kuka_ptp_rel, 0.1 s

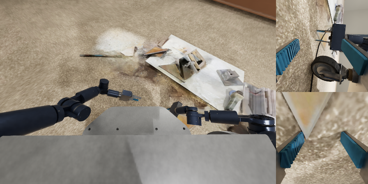R joints 124 -55 -10 89 25 -39 25, 355 -285 17, 17 25 -95, -85 53 -1, 55. L joints -120 -107 108 -19 -80 60 35, 441 -13 141, -9 -94 -34, -9 -33 94, 62. Torso joints 16. Base. Camera 153 -2 879, 44 -1 -90, -1 -100 1

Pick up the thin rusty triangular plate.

R: PTP_REL {A1 -0.16, A2 -0.06, A3 0.03, A4 0.19, A5 -0.26, A6 -0.19, A7 0.05}
R: GRIP(53.6)
L: GRIP(61.4)
